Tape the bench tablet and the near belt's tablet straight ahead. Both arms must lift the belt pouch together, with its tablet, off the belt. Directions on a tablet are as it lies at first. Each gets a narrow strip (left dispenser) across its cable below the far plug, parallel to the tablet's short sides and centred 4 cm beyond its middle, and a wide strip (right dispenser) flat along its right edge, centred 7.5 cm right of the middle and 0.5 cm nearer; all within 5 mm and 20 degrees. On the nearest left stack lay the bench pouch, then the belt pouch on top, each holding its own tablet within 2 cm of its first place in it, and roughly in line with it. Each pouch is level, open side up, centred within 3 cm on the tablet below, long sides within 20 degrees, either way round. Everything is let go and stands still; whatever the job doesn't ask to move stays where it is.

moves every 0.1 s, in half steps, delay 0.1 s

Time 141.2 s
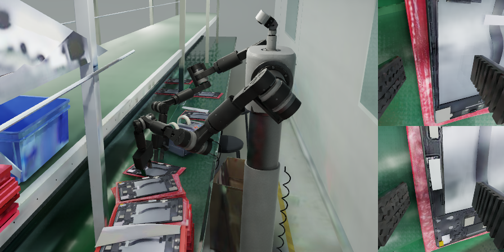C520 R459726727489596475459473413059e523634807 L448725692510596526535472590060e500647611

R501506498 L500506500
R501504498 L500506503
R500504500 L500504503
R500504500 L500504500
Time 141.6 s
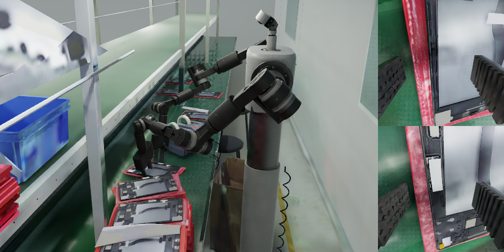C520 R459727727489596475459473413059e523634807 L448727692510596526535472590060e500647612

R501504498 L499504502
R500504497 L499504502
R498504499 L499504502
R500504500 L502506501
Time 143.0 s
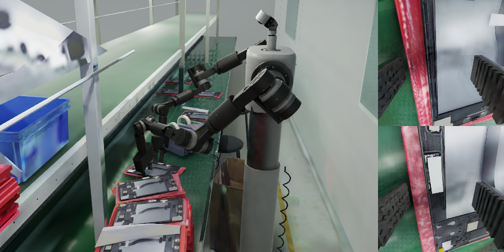C520 R459729727488596475460472413059e523635806 L448729693510596526535472589060e500647613

R501504498 L501504498
R500504500 L502504501
R500504500 L500504500
R498504499 L500504500
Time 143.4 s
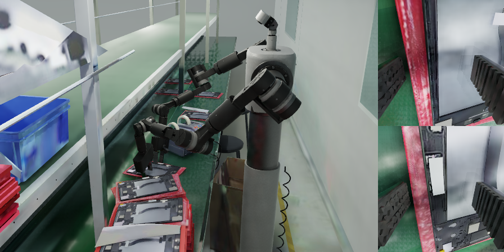C520 R459729727488596475460472413059e524636806 L448730693510596527535472589060e501647613

R500504497 L500506500
R500504500 L500506500
R500504500
R500504500 L500504500
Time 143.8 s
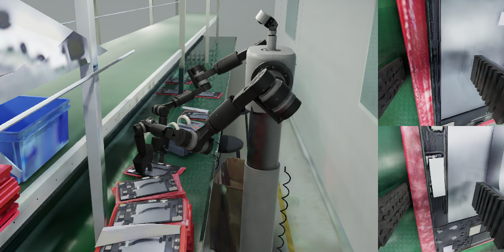C520 R459730727488596475460472413059e524636806 L448731693510596526535472589060e501647613

R500504500 L500504500
R500500500 L500500500
R500500500
L501500498
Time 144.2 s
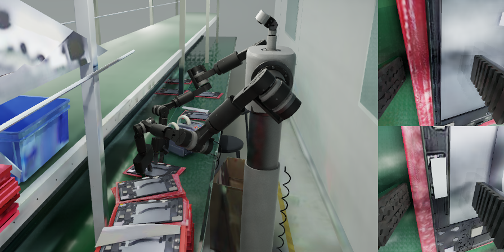C520 R459731727488596475460472413059e524636806 L448731693510596526535472589060e501647613

L501498498
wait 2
R500498500
hold
R500498497 L500498503
R498498496 L502498504
R496500495 L502500507
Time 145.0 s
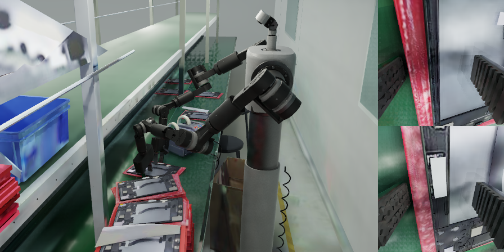C520 R459731727488596475460472413059e524636805 L448731693510596527535472589060e501648613

R498500493 L501500506
R499500494 L502498504
R498498496 L502500504
R498498496 L502502504
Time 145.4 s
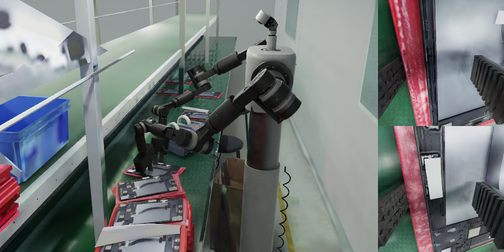C520 R458731726488596475460472412059e523636804 L449731694510596526535472589060e501647614

R498500496 L502500507
R499500494 L501498506
R498498493 L501498506
R498498493 L504500505
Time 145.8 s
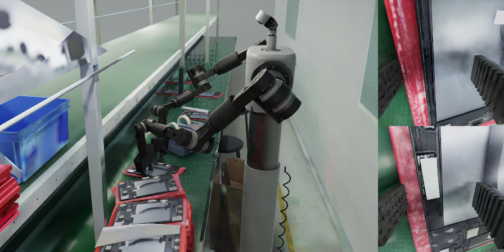C520 R458731726488596475460473412060e523636804 L449731694510596526535472589061e501647614

R498500493 L502500507
R499500494 L501500506
hold
R500500500500500500500 L500500500
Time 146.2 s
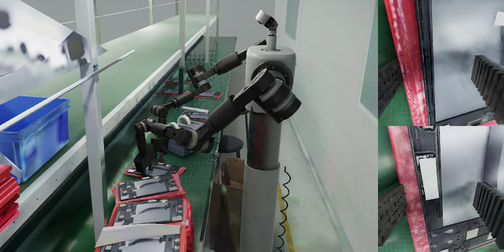C520 R458731726489596476460474412061e523636803 L449731695509596526535473590062e501647615

R500500500 L500500500
hold
L500498500
L500496500
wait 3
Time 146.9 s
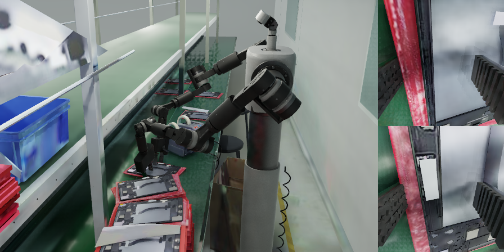C520 R458731726489596476460474412061e523636803 L449731695510596526535472589062e501647615

R498498499
R497498498
R497500498 L502500501
R496500495 L500502503
R496498495
R496498495
R496498495497498500500 L502500504
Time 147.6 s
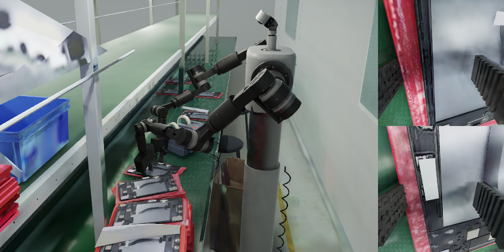C520 R458731726489597477460474412061e523636802 L449731695510596526535473590062e501647615

R498498496
hold
hold
hold
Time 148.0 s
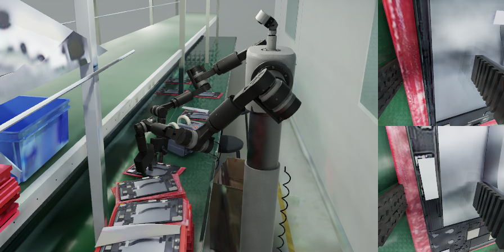C520 R458731726490596476460474412061e523636802 L449731695510596525535473590062e501647615

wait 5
R499496494 L502498504
R498494493 L504496505
R497476490 L504476508
R494458488 L502458511
R494470491 L499472509
R496488492 L501490506
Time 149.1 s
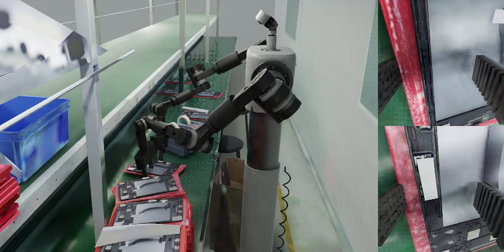C520 R458727725490597477460475412062e522634802 L449727695510596525535474590063e501647614

R499496494 L504498505
R499496494 L501498506
R499496494 L501498506
R499496494 L501498506
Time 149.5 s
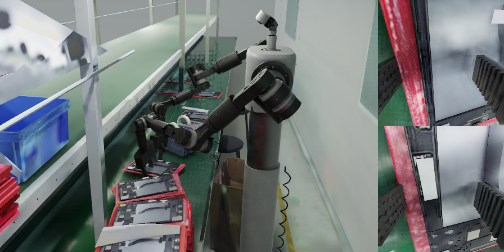C520 R457727725490597477460475412062e522634803 L449726695509596525535474590064e500647614

R499496494 L502498504
R499496494 L502498507
R499496492 L502498507
R511470485499498502500 L515472496500496500500
R521446481496494502500 L529448487500492500500
R521438478496492502500 L533446482503492500507
R522438477496494502500 L534446480503494500500
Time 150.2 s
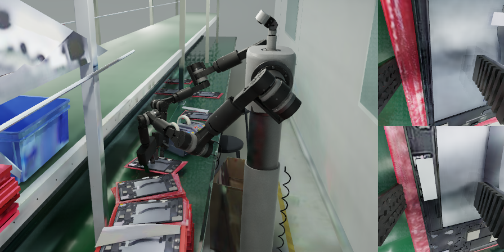C520 R460720723490596476462474411063e521632806 L453719693509597525531474591064e500649608

R521440471492494504500 L534450473500492500500
R520444465492494504500 L534452468502490501500e518534461
R519450460489496505500 L534458463502490501500e523538462
R519450454486496505500 L536462462503490500500
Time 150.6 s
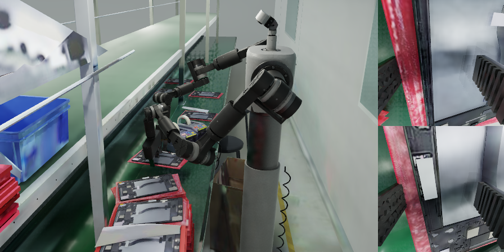C520 R465709717490595471467469411063e521628809 L460708686506597525525474593064e502655599

R513466465490498503500 L525474469503492500500
R506478472493500502500 L515486476
R504482474493500502500 L513488479500496500500
R506482472493500502500 L511488478500494500500e516518492
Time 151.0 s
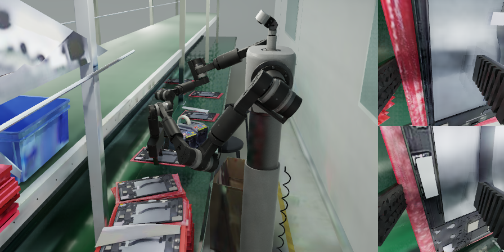C520 R468703711488593465469463413063e521627810 L464703679505596526519474594064e505659592

R504482474493500502500 L511490481e518520493
R503486472493500502500 L512492484501496498500
R501488471493502502500 L508492479
R501488468492500501500 L505492476502496501500
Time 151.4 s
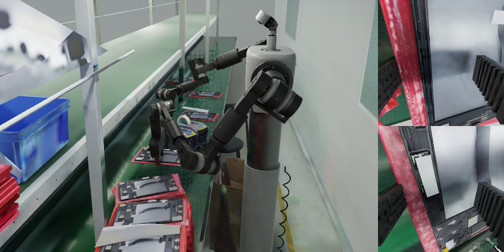C520 R468700707485591461470458414063e521627810 L466701674505597526516474595064e507661589

R501488468492500501500 L503492475
R501488471493502502500 L505494479500496500500
R500490470493502502500 L503496480
R498492469492502501500 L499498477
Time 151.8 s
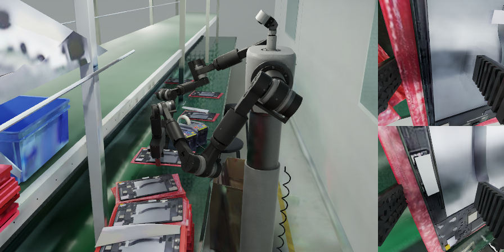C520 R468698701484589457470454416063e521629808 L467699669503597526514474596064e508662584

R496492468492502501500 L499498474503498500500
R496492468492502501500 L499498474503496500500
R497492470493502502500 L501498478
R497494470493502502500 L499498477500496500500
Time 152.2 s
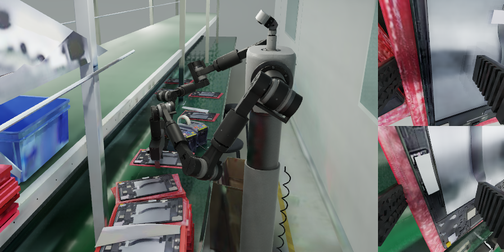C520 R467698696482586453470449419063e521630806 L466699663503596526512473596064e509663579

R496494468492502501500 L498500476
R496494468492502501500 L498500476
R496494468492502501500 L498500476500498500500
R497494470494502501500 L498500479
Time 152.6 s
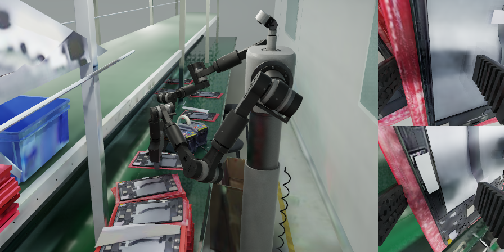C520 R465697691479584449470445422063e521632803 L466699657503597526510474596064e510664575

R495494469494502501500 L498500479500496500500
R494494468492502501500 L498498476
R495494466492502501500 L499498474503496500500
R496494468493502502500 L497500473
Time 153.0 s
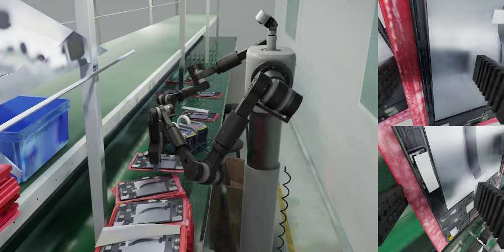C520 R464697685478581446470441425063e521634800 L465699652502597526508474596064e511664571

R497494470493502502500 L497502478
R497496470492502501500 L498500479500496500500
R496494468492500501500 L499498477
R495494466493500500500 L498500476500496500500
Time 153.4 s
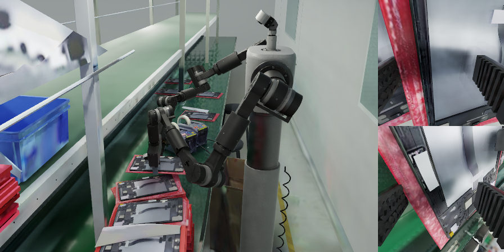C520 R462697680475578442471437428063e522636797 L465699646502597526506474596064e513664567

R495494466493502502500 L496500475
R497494470493502502500 L498500479e502494474
R497494470493500500500 L498500479502496501500e503494472
R495494466492500501500 L498500476
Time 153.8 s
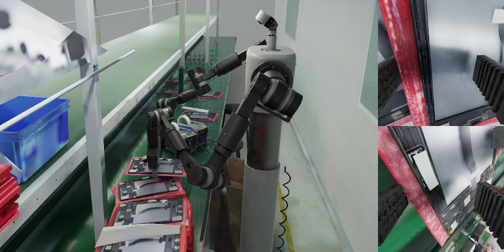C520 R461696675474575440472434430063e522637794 L464699640501597526503474597064e514664562

R496494465492502501500 L498500476500496500500
R496494465492502501500 L498500476
R497494470494500501500 L498498479503496500500
R498494469494500501500 L498498479
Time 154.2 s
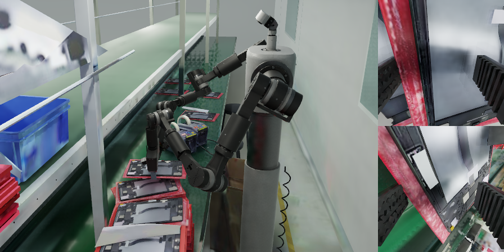C520 R459696669472572436473430433063e523639790 L463699635500597526500474597065e515663557

R495494466492500501500 L497500478500496500500
R496494465492500501500 L498500476
R496494465493502500500 L498500476500496500500
R498494469494502501500 L497500480
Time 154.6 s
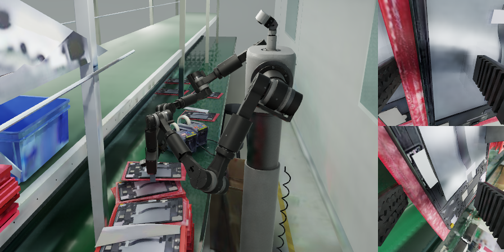C520 R457696664471569433474427436063e524641786 L462699629499597526497474597065e517663553

R498494469494500501500 L497500480
R496494468493500500500 L497500478502498501500
R496494465492502501500 L495500476
R496494465493502502500 L496500475501496498500
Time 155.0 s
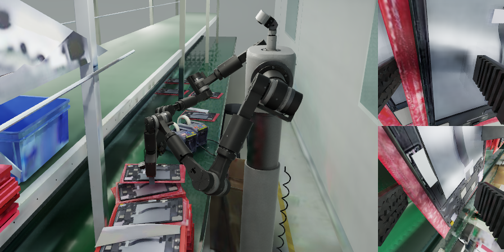C520 R455696659469566431475425439063e524642781 L462699623499597526495474597065e519662549

R498494469 L497500480
R498494469496500499500 L494500481e503488475
R496494468493500500500 L494500478e504488474
R496494468493502500500 L493500475
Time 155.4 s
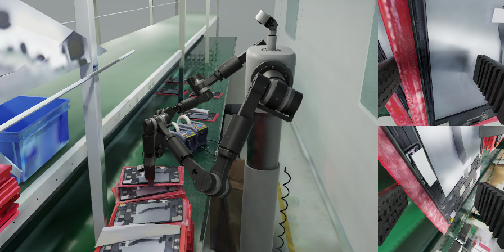C520 R454696653468563429476423441063e525643776 L461699618499597526493474596065e520661545

R497494470 L494500481502500501500
R498494472 L495500484
R499494474 L495500486
R499496477496500499500 L495502489
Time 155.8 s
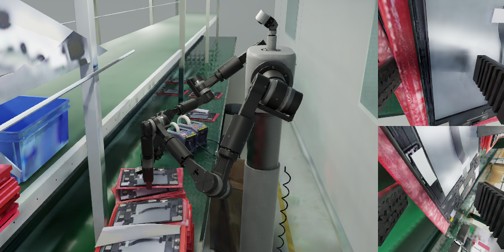C520 R452696649467562429476422443063e526643771 L460699613499597526493474596065e521660542

R498498479 L496506492
R499502482 L498506493
R501500481 L498506493
R501498481 L496506495
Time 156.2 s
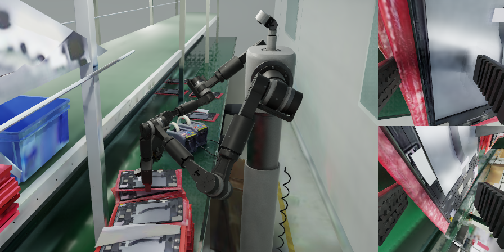C520 R451697646467561428476421444063e526643767 L459701611499597526493474596065e522659540

R500498483497502500500 L498504496
R501498486 L498502496
R502498487 L498502499
R502498487 L498502499
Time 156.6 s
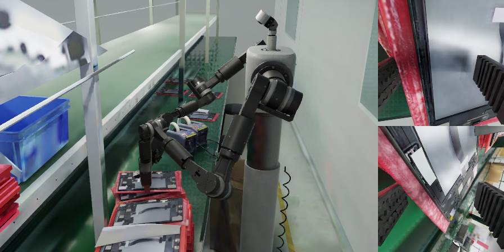C520 R450698644466561428476420444063e527643765 L458701609499597526493474596065e522659539

R502498487 L498502499
R502496487 L498502499
R502496487
R503498490 L500502503
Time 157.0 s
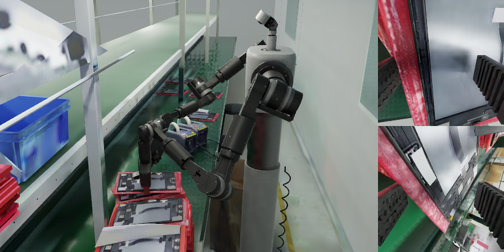C520 R450698643466561428477420444063e527643763 L458702608499597526493474596065e522659539

R503498492 L501504506e499494492
R505498494 L501504506e498494493
R505500494 L500504503
R503500492 L501504506
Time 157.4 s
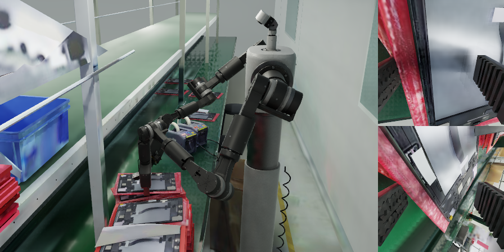C520 R450699643466561428477420444063e528643762 L458703608499597526493474596065e522658538

R503500492 L501504506
R503498492 L501504506
R503498492 L501504506
R504500491 L501504506
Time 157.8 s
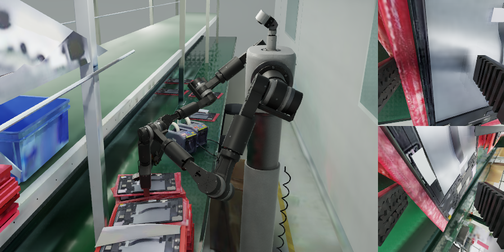C520 R450700643466560428476420444063e528643762 L458704607499597526493474596065e523659538

R505500494 L500504507
R505498494 L501504506
R503496492 L502500507
R503494492 L502500507
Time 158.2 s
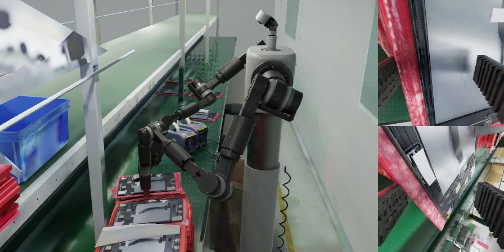C520 R450701643466560428477420444063e528644762 L458705607499597526492474596065e523659538

R503494492 L500500507
R503494492 L500498507
R505494494 L501498506
R505494494 L501498506
R503494492 L500498507
R503494492 L500498507
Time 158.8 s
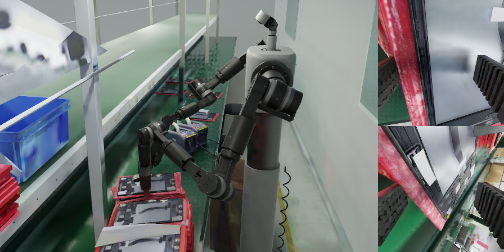C520 R450701643466560428477420444063e528644762 L458705607499597526493474596065e523659538

R503500502 L501500496
R505506514497500498507 L503504485
R504508515 L503504485
R501506513500500500514 L502502487500498500514
R499502512500500500507 L501500488500498500506
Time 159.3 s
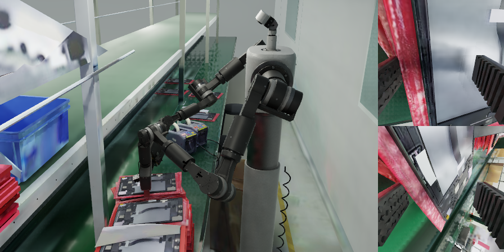C520 R451700643467559426476419446066e529645764 L458705607498596528494472596068e524659536

R499482512 L501484488500500500495
R499466514 L499466487
R499434509500500503511 L499434492499500502510
R496406505500500503511 L497406498499500502510
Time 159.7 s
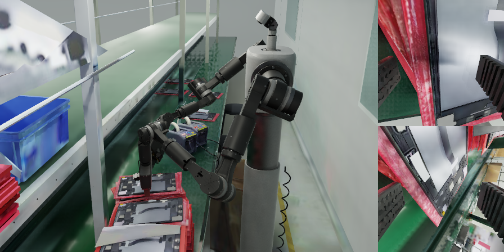C520 R452695645467559426474419447072e527644767 L459700605499596528493472596073e524657534

R496438502 L494438501
R494480501 L494482501
hold
hold
